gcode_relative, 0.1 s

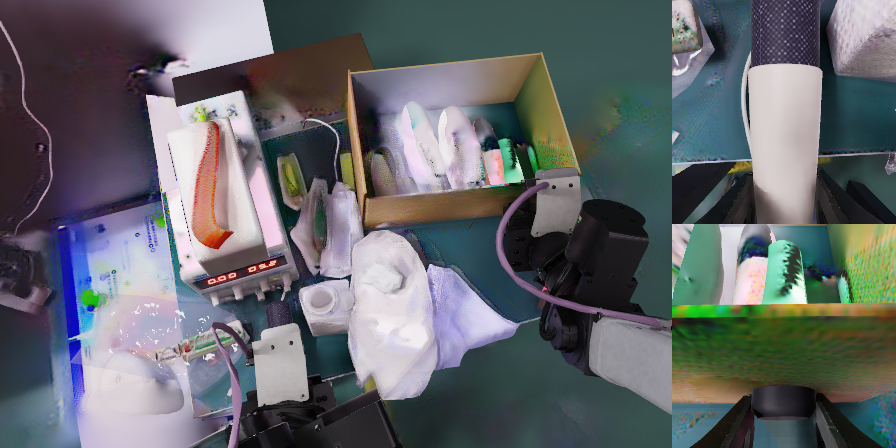R 418 -223 43, 79 13 -60, 17 -99 0, 30. L 162 72 53, 39 13 -91, 29 -96 -1, 30. Camera 149 -4 660, 36 6 -93, 7 -100 -3

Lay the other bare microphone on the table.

T1 G91 G1 X0.2 Y0.0 Z18.4 A0.0 B0.0 C0.0 S0.0
T2 G91 G1 X-0.7 Y-0.3 Z13.7 A0.0 B0.0 C0.0 S0.0
